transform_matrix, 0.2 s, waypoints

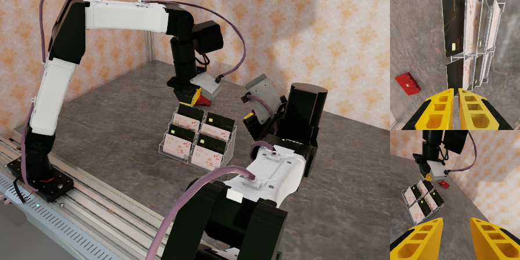R 276 -173 242, 70 68 -21, 68 -55 48, 40. L 360 75 145, 16 -4 -99, -98 -8 -16, 7. Camera -310 -408 617, 68 47 -57, 58 -82 0
right matrix: -0.215 0.680 0.700 0.276 0.480 -0.551 0.683 -0.173 0.850 0.484 -0.208 0.242; gripper: 0.040
left matrix: 0.072 -0.985 0.160 0.360 -0.996 -0.078 -0.035 0.075 0.047 -0.157 -0.987 0.145; gripper: 0.007

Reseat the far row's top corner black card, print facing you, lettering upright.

right matrix: -0.209 0.684 0.698 0.276 0.479 -0.551 0.683 -0.173 0.853 0.477 -0.212 0.241
left matrix: 0.068 -0.976 0.208 0.368 -0.996 -0.078 -0.039 0.082 0.055 -0.205 -0.977 0.149; gripper: 0.006
